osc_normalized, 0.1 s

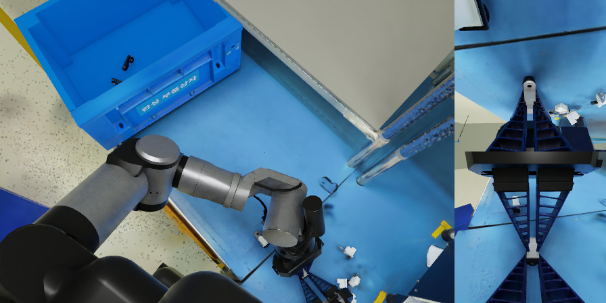R 232 -161 13, 31 85 -42, 94 -35 -2, 18. L 238 -148 36, -20 -42 -89, 93 -35 -4, 10. Camera 166 25 1012, 21 15 -97, 56 -83 0

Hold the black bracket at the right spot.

[0.000, 0.000, 0.000, 0.000, 0.000, 0.000, 1.00, 0.006, -0.003, 0.015, -0.006, 0.000, 0.002, 1.00]
